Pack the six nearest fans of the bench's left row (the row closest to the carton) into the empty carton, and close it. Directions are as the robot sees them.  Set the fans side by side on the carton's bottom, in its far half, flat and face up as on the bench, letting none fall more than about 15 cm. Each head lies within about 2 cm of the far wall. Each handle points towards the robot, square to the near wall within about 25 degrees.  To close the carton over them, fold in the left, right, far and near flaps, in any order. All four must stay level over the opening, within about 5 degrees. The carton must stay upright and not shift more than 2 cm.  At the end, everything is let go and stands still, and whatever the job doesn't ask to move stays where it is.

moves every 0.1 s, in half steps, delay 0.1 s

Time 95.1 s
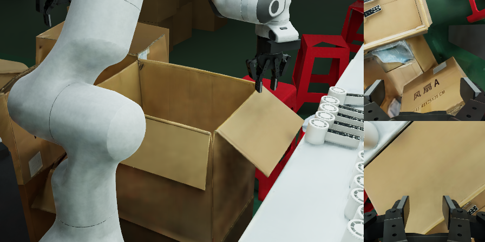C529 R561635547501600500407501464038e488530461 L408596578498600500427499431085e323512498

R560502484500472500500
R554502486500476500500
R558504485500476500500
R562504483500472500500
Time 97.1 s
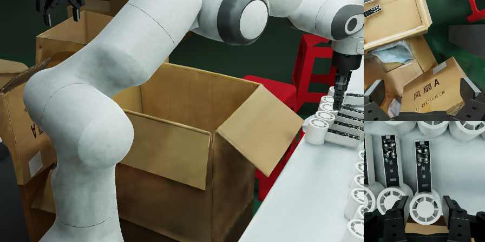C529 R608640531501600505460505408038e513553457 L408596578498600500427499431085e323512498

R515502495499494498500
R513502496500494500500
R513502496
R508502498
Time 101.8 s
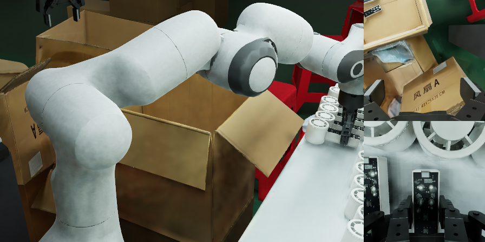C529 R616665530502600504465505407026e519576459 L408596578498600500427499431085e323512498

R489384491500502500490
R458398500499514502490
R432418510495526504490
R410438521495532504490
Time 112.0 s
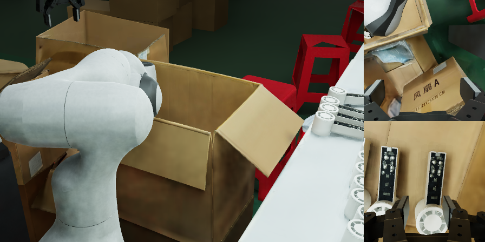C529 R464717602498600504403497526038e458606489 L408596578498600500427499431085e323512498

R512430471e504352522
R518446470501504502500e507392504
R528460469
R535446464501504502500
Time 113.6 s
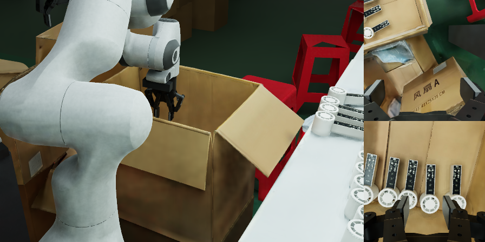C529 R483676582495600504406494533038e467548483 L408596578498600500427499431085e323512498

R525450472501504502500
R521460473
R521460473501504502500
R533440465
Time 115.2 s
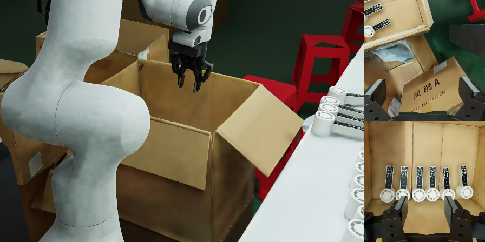C529 R503639560488599509412486546046e471520458 L411598578496600502429499430078e325511499

R534472440514518512534 L559548503512492511460
R519486451512520513526 L552542505514490511460
R520498454512520513517 L552542501512490511460
R522494456514520512509 L555546502511490509460
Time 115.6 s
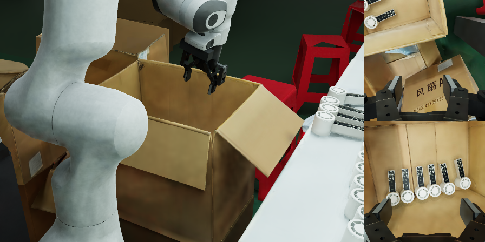C529 R510635549482596519422474556080e472514449 L422608578488599510433500425042e338506506

R522490454514520512500 L554544507512490511462
R519494452514520512500 L556544504512492511470
R518494457514520512500 L557546502512492511479
R520494456514520512500 L554548505511492509488
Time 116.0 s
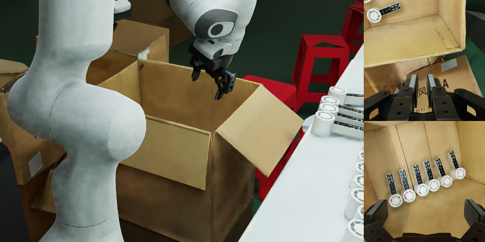C529 R515633541477592531433462564085e472511442 L433618578480596517438501421007e352504516

R520494454512520513500 L551548503512492511500
R518494457512520513500 L549552504511492509500
R520494456512520513500 L545554503511492509500
R520492456514520512500 L540556502509492508500
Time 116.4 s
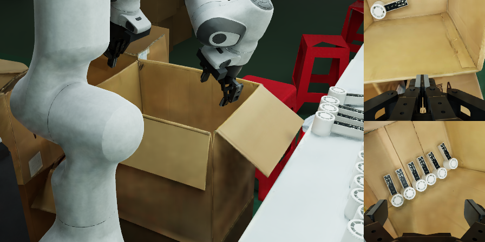C529 R519632532474587542447450569085e471509436 L443629578472593523443503418001e366506529

R520492454514520512500 L534560502508494506499
R520494454514522512500 L532562503508496506499
R518494457512520511500 L528564502508496506499
R518494457512520511500 L523566501506496505499
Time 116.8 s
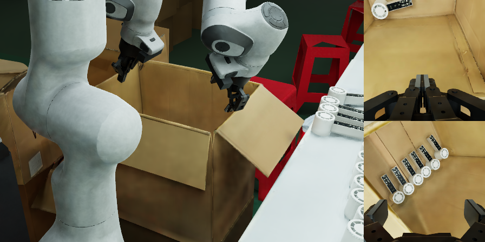C529 R524631524473580554463440571085e471507431 L450642578467591526446505416001e378511540

R518492457512520513500 L518568503
R520492456514520512500 L513568502502498501499
R522494454514520512500 L509570503
R520494456514522512500 L507570502
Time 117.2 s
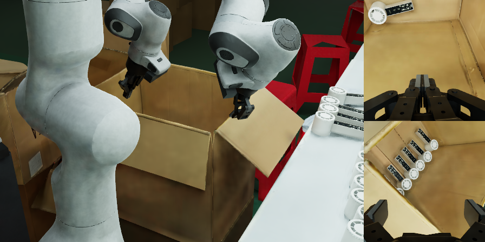C529 R528629515475572565479431569085e470506427 L453656578464589527447505415001e388518548

R520494456512520513500 L505572503
R520494456512520511500 L503570503
R522494456512520513500 L505572503
R520494454514522512500 L504572501
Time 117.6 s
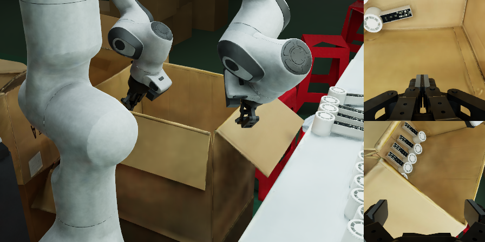C529 R534628506480563575498423564085e471506423 L453672578464589527447505415001e397527553

R520498454514520512500 L505572503
R521502458514520511500 L503570503
R519504461512520511500 L503570503
R523514464512522513500 L502572501
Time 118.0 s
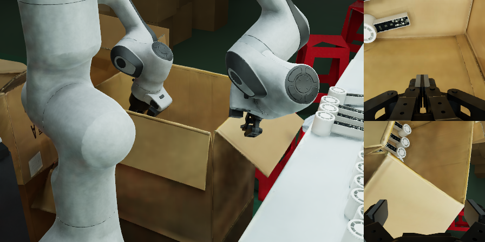C529 R539628497486554583514418556085e472506421 L453687578464589527448505415001e405536557

R521520465512522513500 L504572501
R523526466512520511500 L504572501
R521536473512520511500 L505570503
R521546479514522512500 L503572503
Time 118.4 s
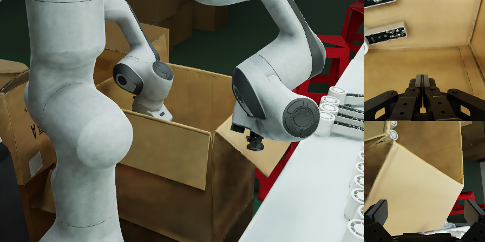C529 R543632491494546589529416546085e479508422 L453702578464589527448505415001e411547559

R521556479512522513500 L503572503
R521562485512518511500 L505574503
R519562494509516510500 L505570503
R515564502509516508500 L505564503
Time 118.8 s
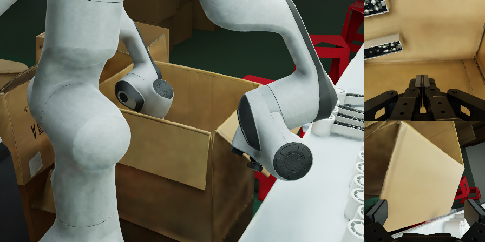C529 R547643488502539592541416535085e488513427 L453715578464589527448505415001e416557560

R508544500504512505500 L503542503
R508522498503508503500 L505534503
R508512498503506503500 L505530503
R506516498503506503500 L502534501
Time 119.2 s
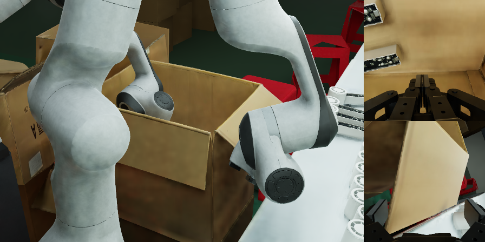C529 R549651489507536593547417529085e497519432 L453725578464589528447505415001e419566560

R501520498 L501530502
R503512497 L503520503
R504508499501504502500 L503514503
R503510497 L502516501
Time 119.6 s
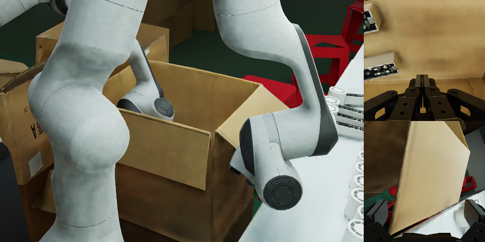C529 R549654489508535593548417528085e499521434 L453729578464589528448505415001e420570560

R501510498 L500516500
R503508497502504499500 L502516501
R503508497 L502514501
R501506496 L502508501
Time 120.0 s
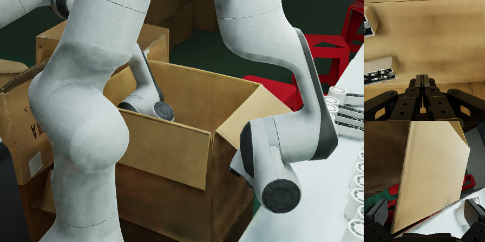C529 R549655489509534593549417526085e500522434 L453732578464589528448505415001e421573560

R501502498 L501504502
R501498498
R499500498
hold
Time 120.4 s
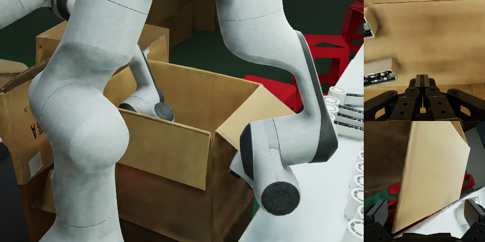C529 R549656489509534594549417526085e501522434 L453733578464589528447505415001e421574560

hold
hold
hold
hold
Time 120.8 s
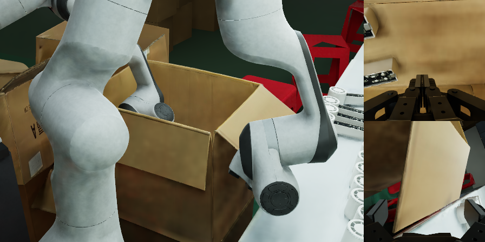C529 R549656488510534593549417525085e501522434 L453733578464589528447506415001e421574560

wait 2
L495520510
L489542520
L487554527
L490546522
L497526518
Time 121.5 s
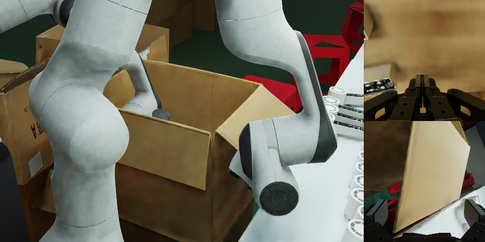C529 R549656488510534593549417525085e501522434 L451741582464589528448506415001e421580561

L499516517
L501514516
L501510516
L502506514
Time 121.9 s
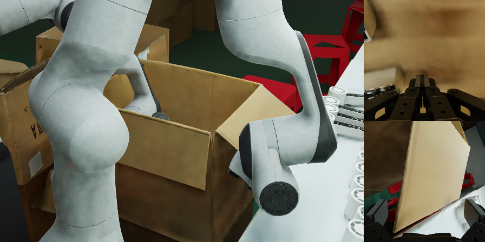C529 R549656488510534593549417525085e501522434 L451744585464589528447506415001e421585562

L503502511
L505500511
L503500511
L504500513
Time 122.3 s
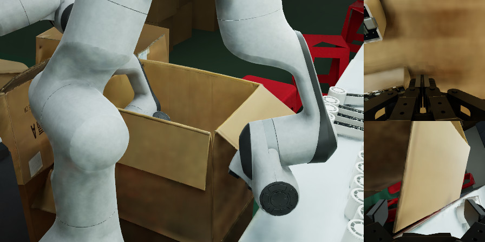C529 R549656488510534593549417525085e501522434 L452745588465589528447506415001e420586563

L503500511
L502500506
hold
hold
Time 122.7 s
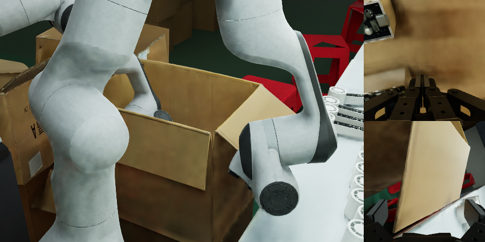C529 R549656488510534593549417525085e501522434 L452745589465589528447506415001e420585563

hold
L502452487
L506404477
L504366478499500498499
L500370487497500497499
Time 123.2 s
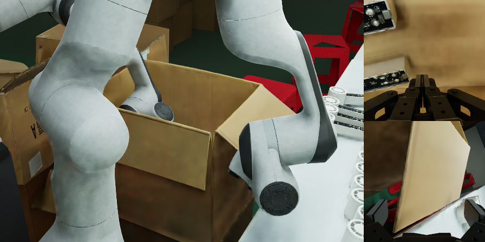C529 R549656488510534593549417525085e501522434 L454733587465589528447506415001e419576563

L491388497493498492499
L493388504490498488499
L492380509490500486499
L493378504490500486499
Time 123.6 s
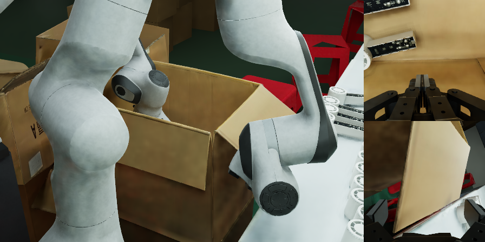C529 R549656488510534593549417525085e501522434 L454708587471592524448506415001e411552562

L494382502490500486499
L494384502490502488499
L495382504490502488499
L495382504490500488499
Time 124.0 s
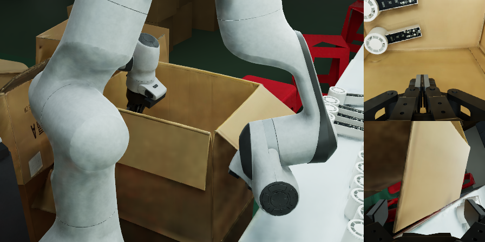C529 R549656488510534593549417525085e501522434 L454681589481597518448505415001e395530560

L495382504490500488499
L495382504490500488499
L494384502490500488499
L494384502490500488499
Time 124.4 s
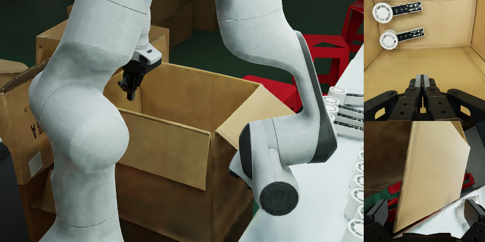C529 R549656488510534593549417525085e501522434 L454659590489599512449505414001e382517553

L483388513487500483499
L474392525483500478499
L455430539482502476499
L449464540483502478499
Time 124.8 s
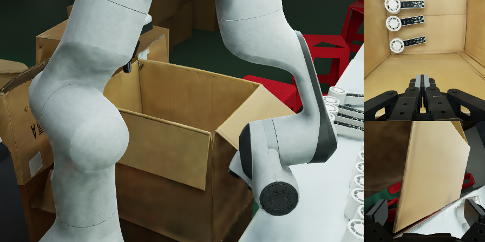C529 R549656488510534593549417525085e501522434 L450634596504600502449504414001e368508540

L455488537483500478499
L454494543485500477499
L451498544487502477499
L448506543485502479499
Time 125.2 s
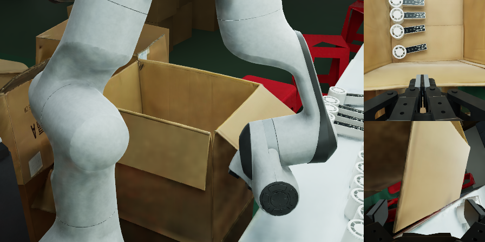C529 R549656488510534593549417525085e501522434 L441633604518598492449502414001e364506538

L451514546485500477499
L456520547483500478499
L459524544485502477499
L467536535485502479499
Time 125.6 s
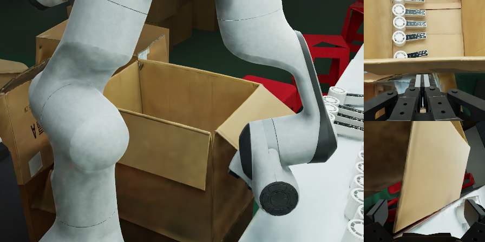C529 R549656488510534593549417525085e501522434 L431636613533592481449500414001e362507545

L478548530485502477499
L481558527483502480499
L489564520487502483499
L501562510490502488499
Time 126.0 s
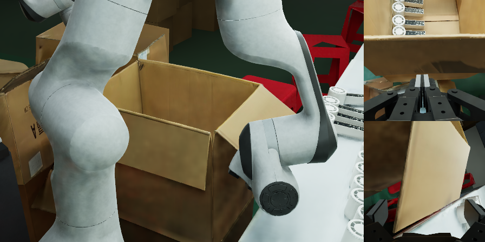C529 R549656488510534593549417525085e501522434 L426647619546584470448498415001e362513559

L511568501491502490499
L511570501491502490499
L507570504491502490499
L508568500491502490499
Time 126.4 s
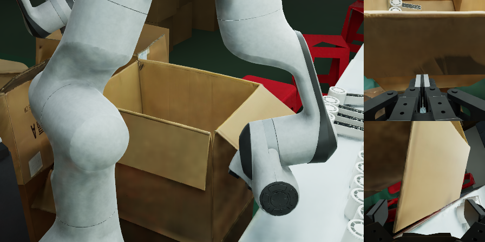C529 R549656488510534593549417525085e501522434 L427661619551578464446496416001e363522572

L512568498493502492499
L513570500493502492499
L511570501493502492499
L513568500491502490499
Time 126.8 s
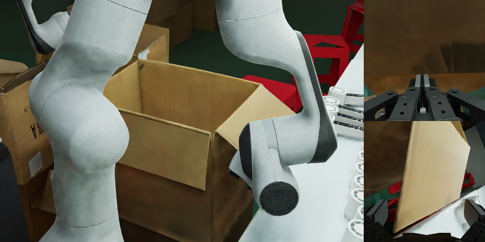C529 R549656488510534593549417525085e501522434 L429675618555572458444494417001e364533584

L514568498491502490499
L512562498493502492499
L508540500496502495499
L510526499496500495499
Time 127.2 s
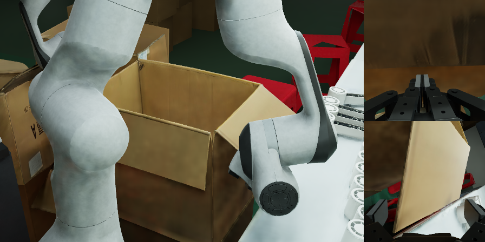C529 R549656488510534593549417525085e501522434 L432689617558566453443493418001e364546593

L511522497496500493499
L513530494496500493499
L509530495
L506512500499500498499
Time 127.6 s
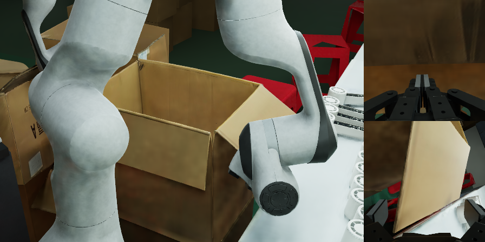C529 R549656488510534593549417525085e501522434 L434694616561563451442493419001e364552596

L506506498499500498499
L505510496
L507516496497500497499
L508514498
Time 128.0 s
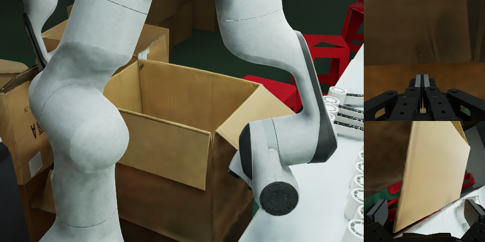C529 R549656488510534593549417525085e501522434 L435696615562561451442493419001e364555597

L508512498497500497499
L505508496
L504504499
hold
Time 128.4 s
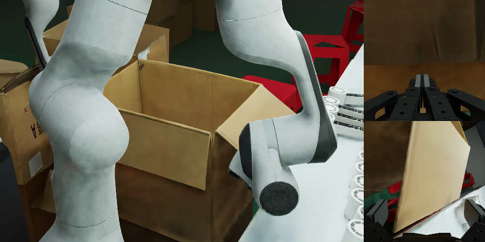C529 R549656488510534593549417525085e501522434 L437698615563559449442493419001e364558598

hold
hold
hold
R500504508 L512500492496500493499
R503506516 L524500484492500486499
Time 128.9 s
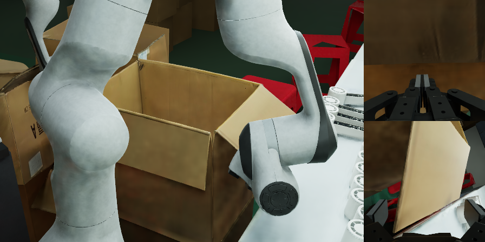C529 R549656489510534593549417525085e501522434 L437698615563559449442493419001e364558598

R503510524 L525498486492498486499
R503512524 L513494496495498491499
R503512522 L506476498498500492499
R504510520 L504466499498502494499
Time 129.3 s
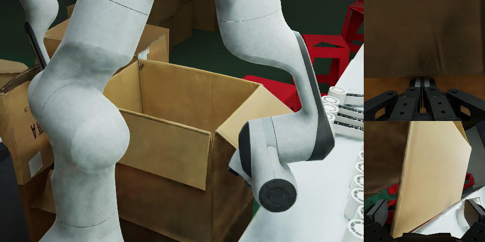C529 R550657493510534593549417525085e501524436 L441698612568551447442494419001e363561600

R504510522 L501470498
R504510522 L501476498
R505510524 L501482498
R504506522 L501486498
